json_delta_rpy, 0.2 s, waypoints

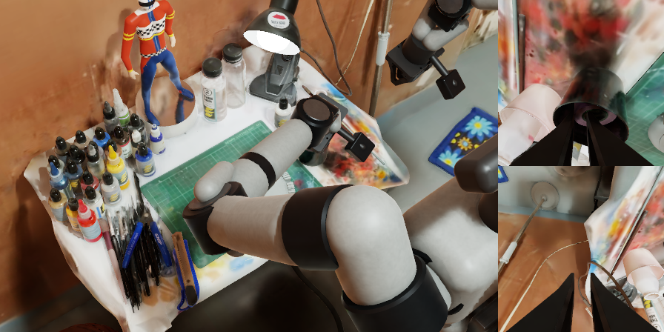R 399 -335 124, 25 3 -97, -11 99 0, 15. L 429 -149 49, 28 -18 -94, -28 92 -26, 12. Camera -152 451 1105, 46 -35 -81, -60 -80 0

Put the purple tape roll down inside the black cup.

{"right": {"position": {"x": 0.1, "y": 0.2, "z": 0.1}}, "left": {"position": {"x": -2.2, "y": -0.8, "z": -3.7}, "rotation": {"roll": 0.1, "pitch": 0.3, "yaw": -0.9}, "grip": 0.11}}
